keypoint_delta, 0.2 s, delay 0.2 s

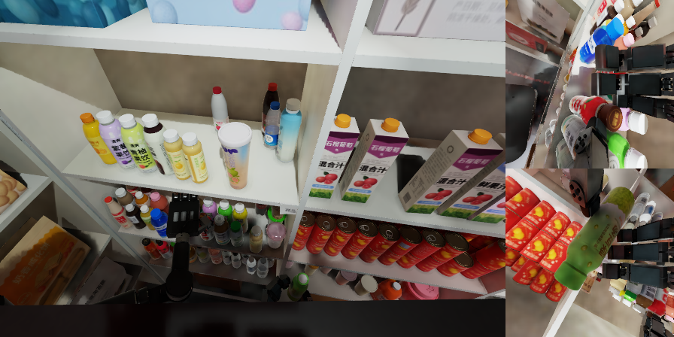R 163 875 214, 49 10 87, 87 6 -50, 27, tips -112 -60 135, -119 -122 124, -81 -124 122, -49 -130 117. L -207 788 440, 0 100 8, -71 -6 70, 0, tips -112 70 128, -112 116 128, -51 82 92, -31 101 84. Base. Camera 951, 0 74 68, 100 0 0

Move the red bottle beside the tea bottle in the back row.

R500500500504500498496500502t500500500i500500501m500500501r500501500 L498502499497499500497500500t500500500i500500500m500501500r500501500 B500500500
